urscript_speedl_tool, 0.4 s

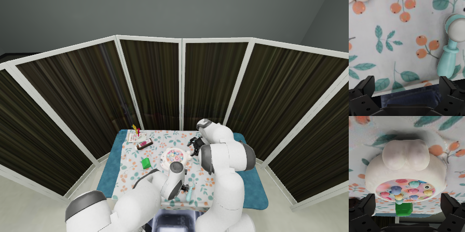R 94 1029 612, -69 71 -15, 21 0 -98, 85. L -8 1031 324, 0 100 0, 96 0 -28, 85. Camera 1139, -2 72 70, 100 3 0

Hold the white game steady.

speedl(in_tool([0.036, 0.000, 0.038, 0.00, 0.00, 0.00]), a=5) # right
rq_move(0) # right
speedl(in_tool([0.006, 0.120, 0.017, -0.21, 0.01, 0.13]), a=5) # left
rq_move(24) # left
